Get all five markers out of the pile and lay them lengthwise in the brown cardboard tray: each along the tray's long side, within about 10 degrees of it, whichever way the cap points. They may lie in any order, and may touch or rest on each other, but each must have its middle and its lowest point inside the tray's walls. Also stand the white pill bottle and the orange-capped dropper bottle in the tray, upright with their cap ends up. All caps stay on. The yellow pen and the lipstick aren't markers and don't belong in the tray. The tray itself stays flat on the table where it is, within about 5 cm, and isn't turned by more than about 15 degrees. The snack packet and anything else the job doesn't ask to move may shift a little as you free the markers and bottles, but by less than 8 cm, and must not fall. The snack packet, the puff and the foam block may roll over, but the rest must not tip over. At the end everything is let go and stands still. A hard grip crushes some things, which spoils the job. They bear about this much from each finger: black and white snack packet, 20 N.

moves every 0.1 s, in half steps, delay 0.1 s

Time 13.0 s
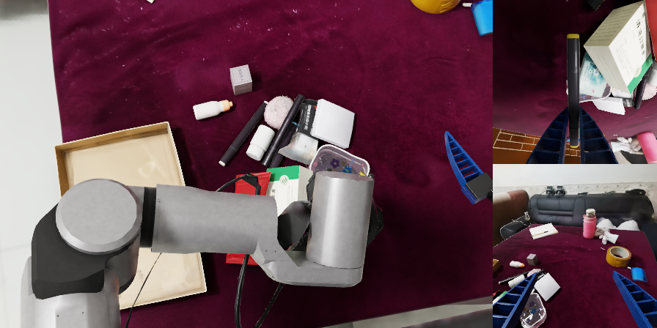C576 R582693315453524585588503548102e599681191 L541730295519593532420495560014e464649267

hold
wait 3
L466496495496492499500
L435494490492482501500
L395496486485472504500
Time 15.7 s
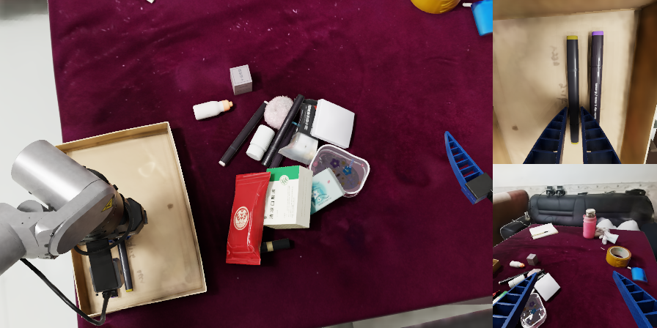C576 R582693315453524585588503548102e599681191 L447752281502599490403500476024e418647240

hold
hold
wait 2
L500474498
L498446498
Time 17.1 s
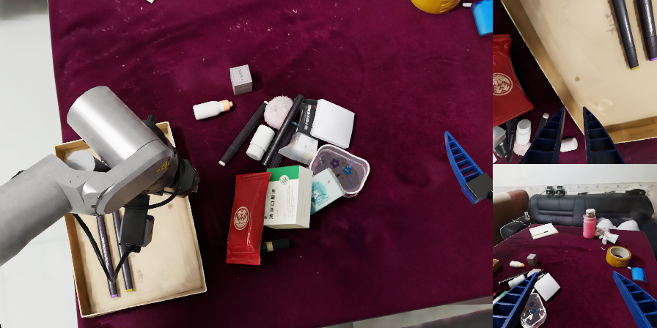C576 R582693315453524585588503548102e599681191 L471737302506600502403505522023e429645252

L594490583515542494500e573522541
L593490577515540494500
L570490561513530496500
L548492542509520495500
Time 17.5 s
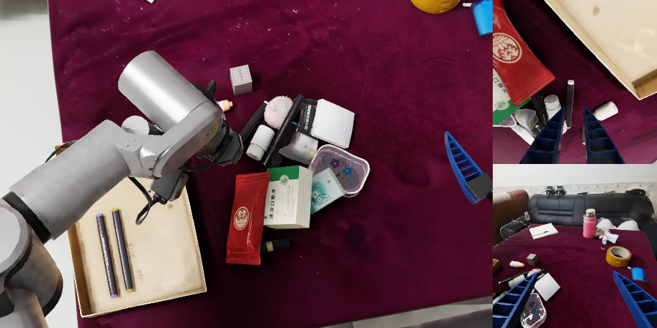C576 R582693315453524585588503548102e599681191 L490736318512599510414505551023e443648261

L521496521502510498500
L507496507
hold
hold
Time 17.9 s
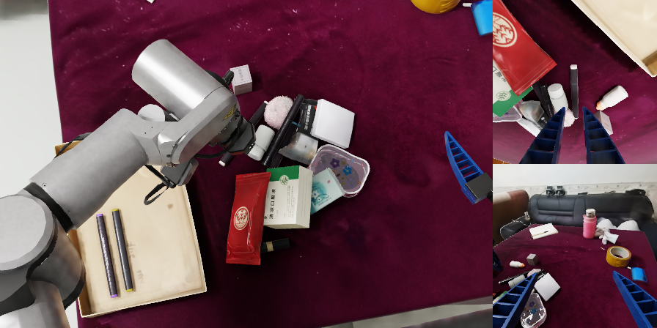C576 R582693315453524585588503548102e599681191 L494735322514598511418505557023e448649263

hold
L507524505
L513552508
L514572504
L508576503
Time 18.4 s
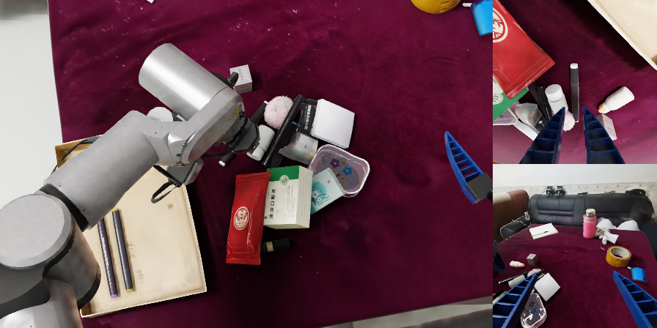C576 R582693315453524585588503548102e599681191 L496741324514598512418505557023e452652263

L506560501
L504546499
L504532501
L502526500
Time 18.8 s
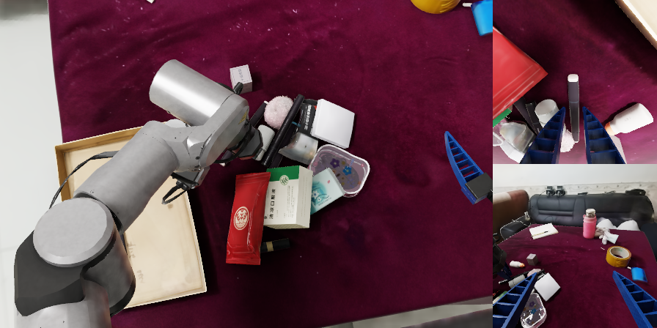C576 R582693315453524585588503548102e599681191 L497752324514598511418505557023e460657263

L502516500
L500510498
L500504500500502498494
L500504500500502500494
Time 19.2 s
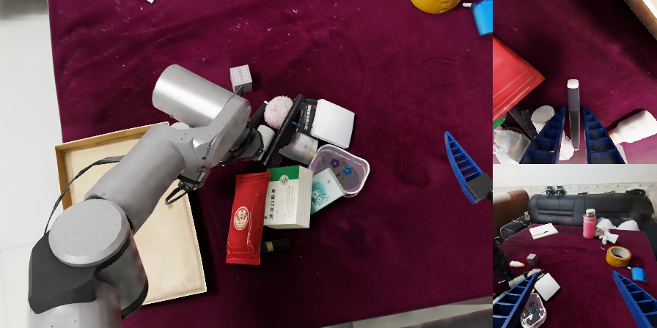C576 R582693315453524585588503548102e599681191 L498755325514598511418505558022e463658263

L500502500500500500488
L502502498500500500490
L500500500502500500492
L498500500502500500495
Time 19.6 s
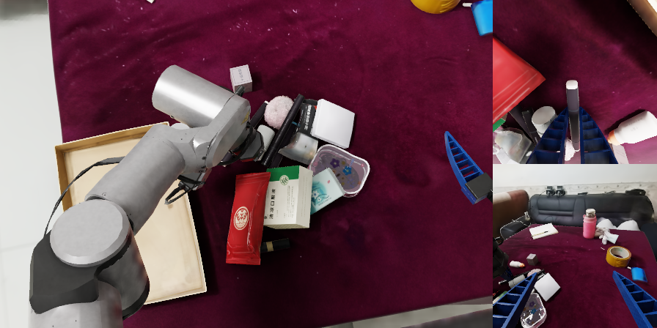C576 R582693315453524585588503548102e599681191 L498755325514598511418505558013e463659262

L498502498500500500495
L491484493500500500504
L484464487
L477436488
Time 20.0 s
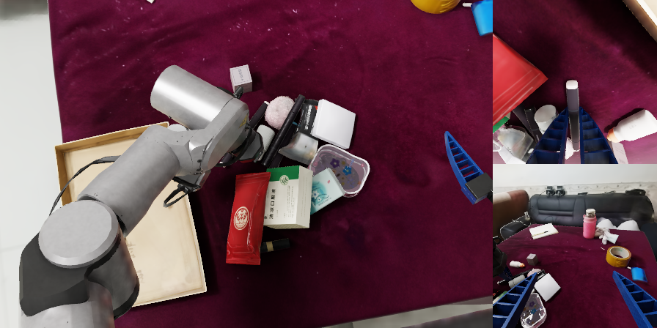C576 R582693315453524585588503548102e599681191 L496752323514598511418505557013e458656262

L483418489
L488428496
L492446499
L498470498e486496496
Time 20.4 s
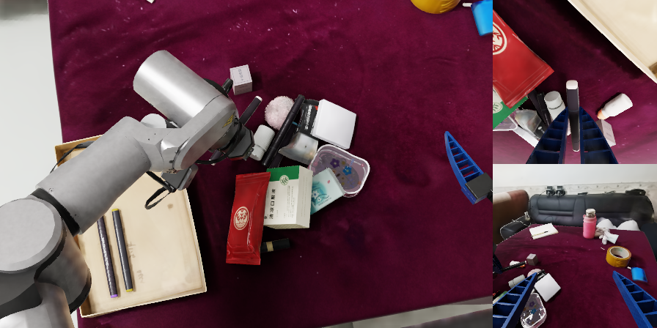C576 R582693315453524585588503548102e599681191 L493739321514598511419505558013e448651262

L502486500e496504497
L502498498
hold
hold
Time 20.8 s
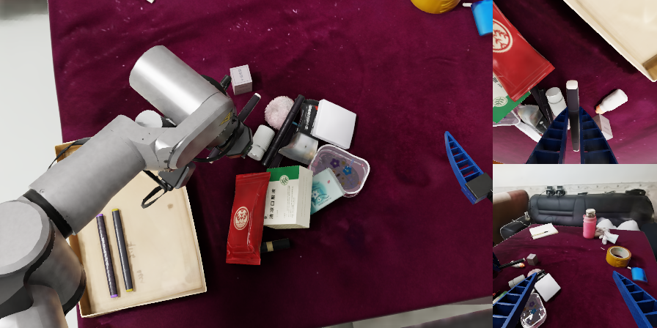C576 R582693315453524585588503548102e599681191 L493737321514598512419505558013e446651261

L482500473500486500500
L462502446500474502500
L434508415499462504500
L425508397499454504500
L418508388499454504500
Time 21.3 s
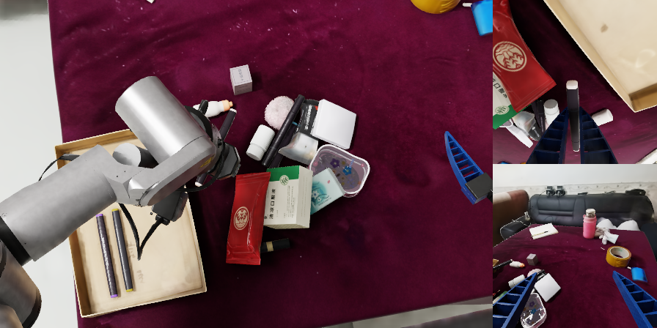C576 R582693315453524585588503548102e599681191 L484737309510598515407504536013e433650254

L418506386499452504500
L419508384499452504500e427500410
L421508385499452504500e435498407
L425516393500454502500
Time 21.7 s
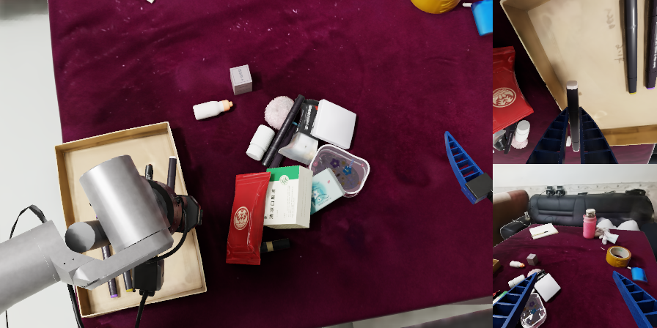C576 R582693315453524585588503548102e599681191 L467739287501598517400501500013e417649238

L428524400500456502500
L459548439500474502500
L488568474498494500500
L501554492
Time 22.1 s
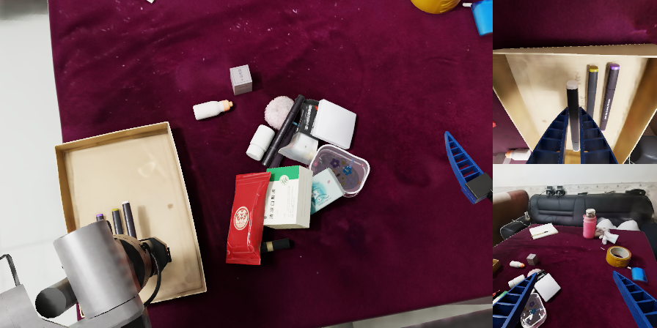C576 R582693315453524585588503548102e599681191 L456746272495598518403500476013e410649224

L499534494
L500516498500500500514
L501508496500500500510
L500504498500500500505
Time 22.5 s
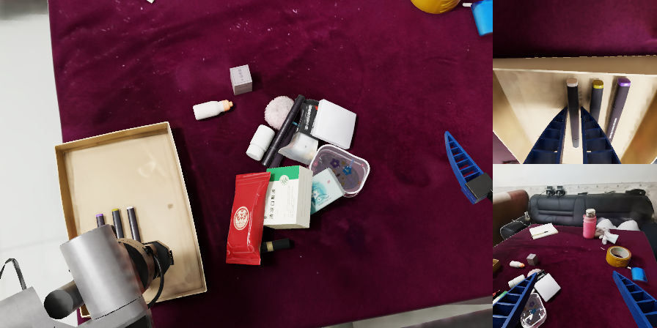C576 R582693315453524585588503548102e599681191 L456752271496598517403500476021e412653224

hold
hold
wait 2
L500472498
L500444498
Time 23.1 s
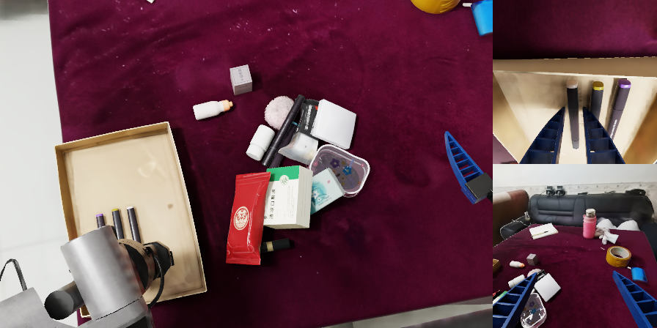C576 R582693315453524585588503548102e599681191 L456752271496599517403500476023e412653224

L518428529505508497519
L537426552507518495519
L563450580510528489511
L580478597512534486500
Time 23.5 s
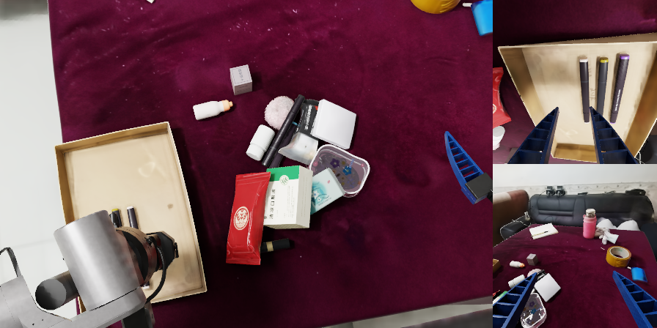C576 R582693315453524585588503548102e599681191 L462739276501598518401504485042e411648228

L587490602513536484500
L586488602512534486500
L586488602512534486500
L587488602512536486500e555528553
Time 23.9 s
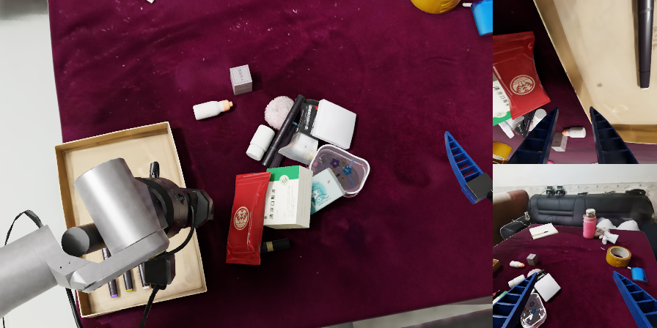C576 R582693315453524585588503548102e599681191 L479738296517596524402514512042e419651239

L582488598510534485500e559528550
L582486596511530483500
L561488576508522487500
L544490553505516493500
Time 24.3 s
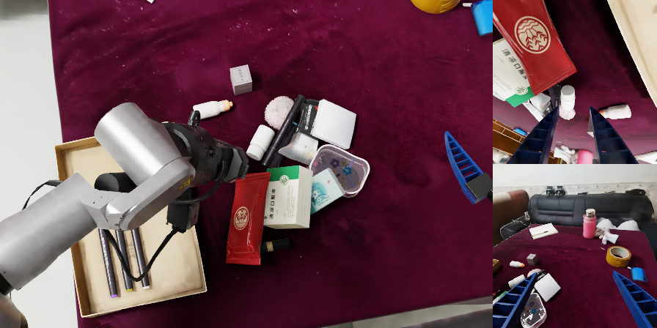C576 R582693315453524585588503548102e599681191 L496736314533591524410523538042e430656249

L520494527503506496500
L508494511
L499496504
L499496504
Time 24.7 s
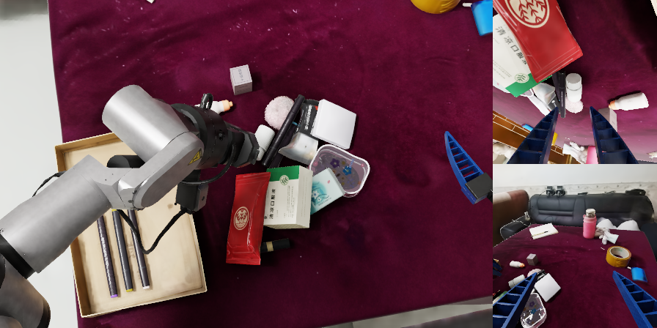C576 R582693315453524585588503548102e599681191 L500735319536590524413524542042e436657253

L499496504
L499496504
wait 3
L509522507500502500500
L518544513500504500500
L529560510
L527566508
L521556505
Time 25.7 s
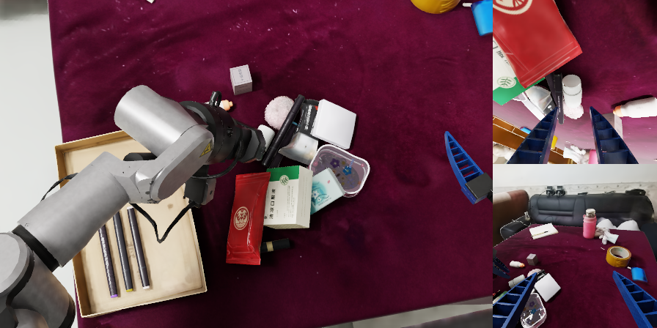C576 R582693315453524585588503548102e599681191 L504743323537590524413524544042e442660254

L516544502
L510532503
L508526501
L502518502
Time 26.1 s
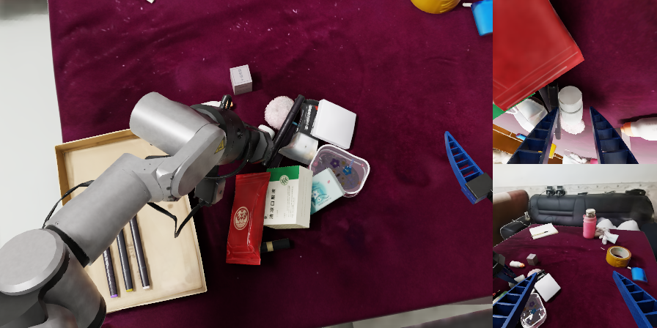C576 R582693315453524585588503548102e599681191 L506751325537590524413524544042e449664255

L500514502
L498508502
L500504500
L500504498500502500494
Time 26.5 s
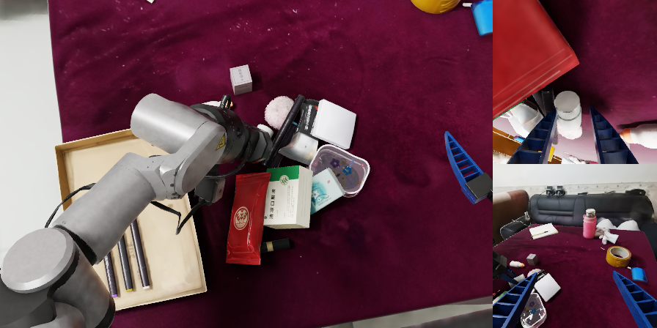C576 R582693315453524585588503548102e599681191 L506753325537590524413524544042e451665256

L502504498500502500494
L502502498500500500487
L502500498500500500487
L502502498500500500487
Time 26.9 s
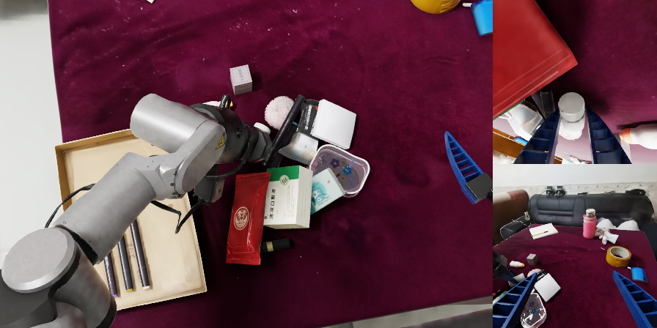C576 R582693315453524585588503548102e599681191 L506753326537590524414524544032e451665256

L500502498500500500487
L500502498500500500494
L500502498500500500494
L493484495500500500494
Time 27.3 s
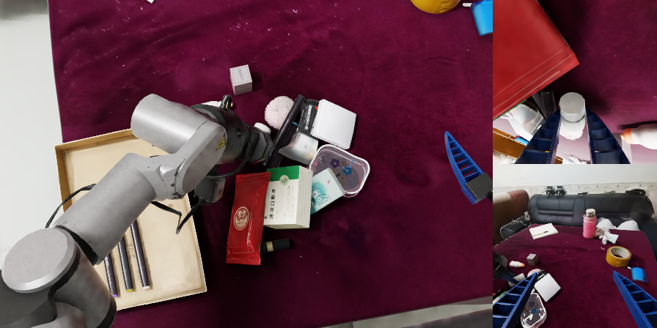C576 R582693315453524585588503548102e599681191 L506753325537590524414524544031e449664255

L485466490500500500504
L474444486
L470428483
L473434490
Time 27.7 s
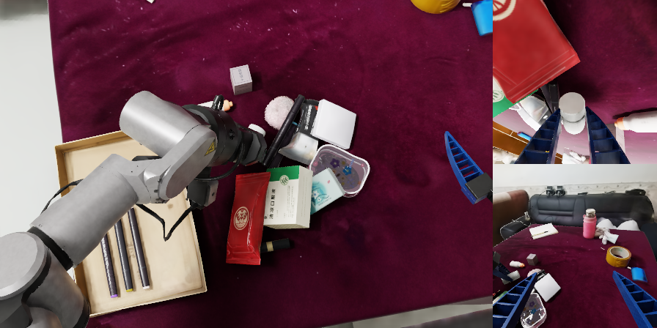C576 R582693315453524585588503548102e599681191 L503746322537590523413524544031e443662254

L483448493e468486487
L492472497e487500492
L498490500
hold
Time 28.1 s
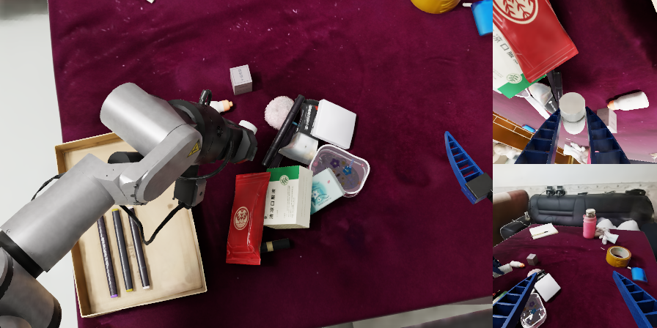C576 R582693315453524585588503548102e599681191 L500737321537590524414524544031e437659252

hold
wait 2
L488496500491480482500
L478494499481460465500
L464496500478450458500
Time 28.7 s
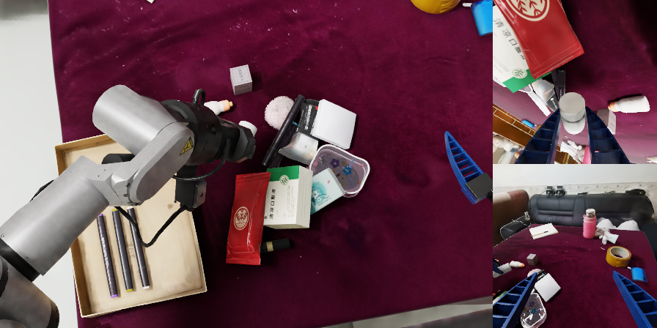C576 R582693315453524585588503548102e599681191 L498736321545586523412537530031e434660249

L466494499478450456500
L465496501476450456500
L465496501476450456500
L465496501476448456500
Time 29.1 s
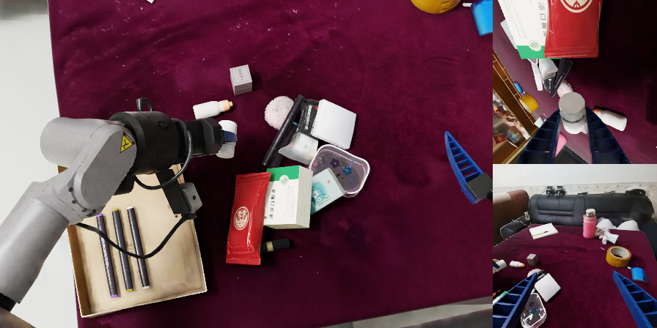C576 R582693315453524585588503548102e599681191 L493735320560575528423563496031e429665241

L464498499476448458500
L466500499476450458500
L466500499476450456500e501540441
L464500499476450456500e505540440
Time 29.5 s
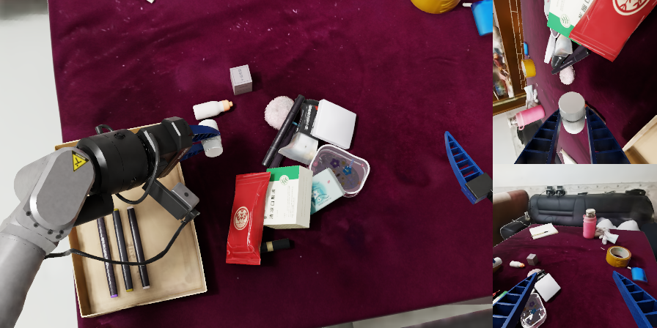C576 R582693315453524585588503548102e599681191 L486734321569560540454580460031e427670231

L468500497476450456500
L468500499478448456500
L470500497478450456500
L468504495476450456500
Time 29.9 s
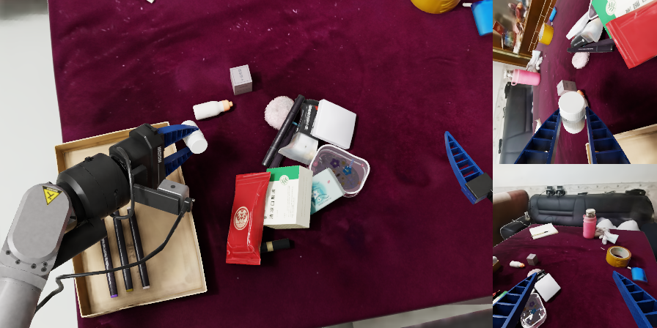C576 R582693315453524585588503548102e599681191 L479733320568546557500578438031e427677219

L468502499478450456500
L470504497478452456500
L468506497478452456500
L468508497478450456500
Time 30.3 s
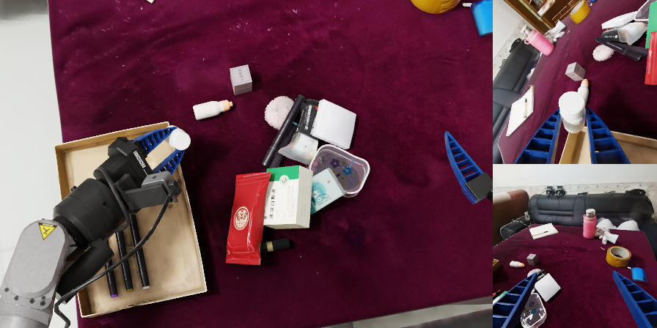C576 R582693315453524585588503548102e599681191 L472734320557536574547559435031e429681209

L468510495476450456500
L473510494476452456500
L473512494478454458500e500500476
L473518494478454458500e494496487
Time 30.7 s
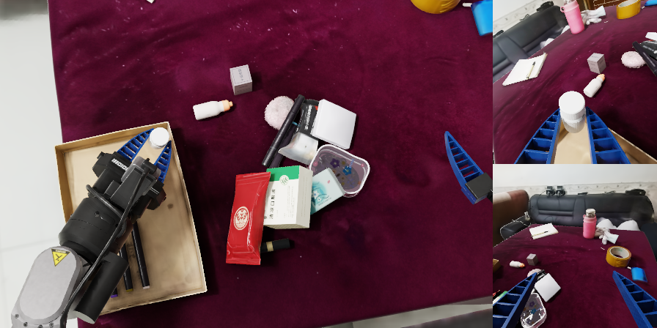C576 R582693315453524585588503548102e599681191 L464735320538534586584527453031e430682201

L473520494478454460500
L487540494486472474500
L500556500496490489500
L498552498497494495500
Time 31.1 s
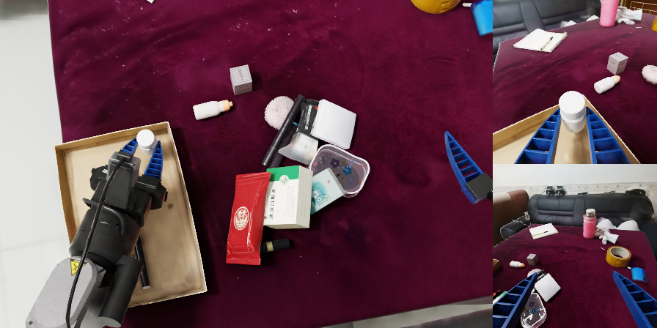C576 R582693315453524585588503548102e599681191 L460743320524537590597501474031e432684200

L496534499
L498516502
L498506500
hold
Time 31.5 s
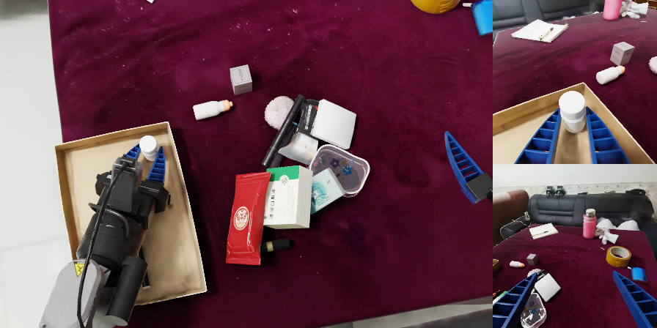C576 R582693315453524585588503548102e599681191 L460747320522538590597500476031e439688199

hold
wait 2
L500502500500500500516
L500502500500500500516
L496478483500500500510
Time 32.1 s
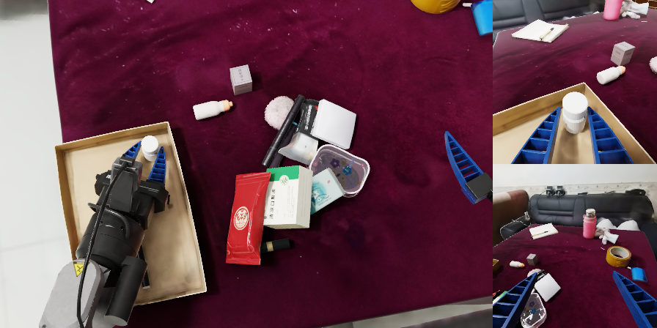C576 R582693315453524585588503548102e599681191 L460747320522537590597500476040e438687199

L493456467
L499428467501506504500
L506410475503510507500
L524432491515528522494
